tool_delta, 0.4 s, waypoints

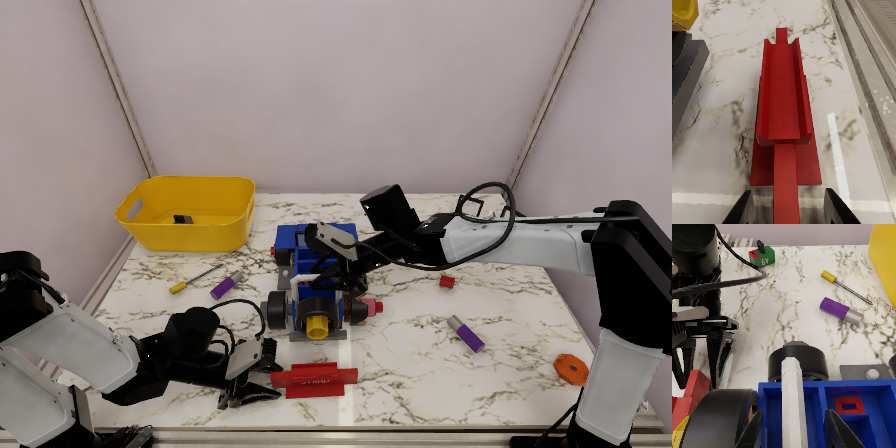R -33 485 414, -87 50 -4, -5 0 100, 33. L -109 625 279, 86 50 4, 5 0 -100, 43. Camera 647, 1 65 76, 100 -1 0

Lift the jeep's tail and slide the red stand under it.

R500500500500500500467 L500500500500500500457
